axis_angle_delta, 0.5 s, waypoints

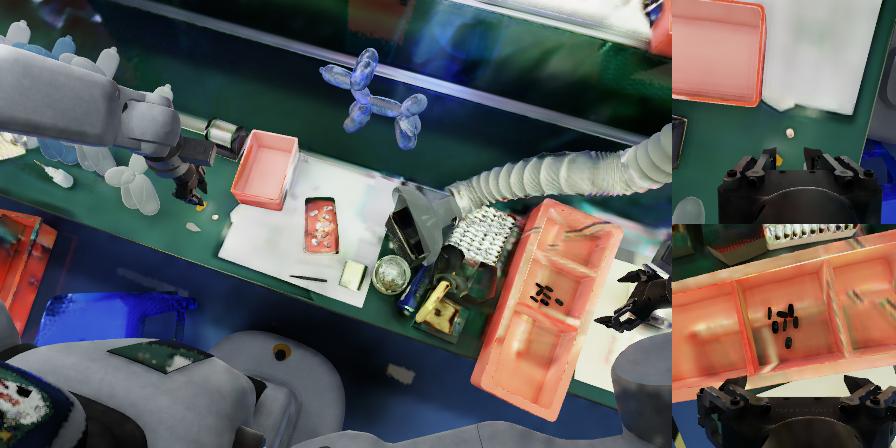R 437 -671 150, 4 10 -99, 94 -35 0, 100. L 387 206 116, 0 0 -100, -98 -20 0, 30. Camera 144 -198 966, 31 11 -94, 33 -95 0

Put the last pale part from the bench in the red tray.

right position: 0.0 0.0 0.0; gripper: 10.2
left position: -0.3 0.3 -1.1; rotation: 0.37 0.57 0.73 0.4; gripper: 2.6
